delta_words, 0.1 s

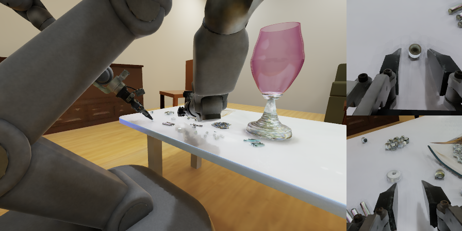R 43 175 757, -23 35 91, 97 0 24, 30. L -115 196 789, 69 70 17, 24 0 -97, 30. Camera 217, 0 23 97, 100 0 0

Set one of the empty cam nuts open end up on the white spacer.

R right 0 tipaway 0 close 2 L right 5 down 6 tipaway 0 close 1
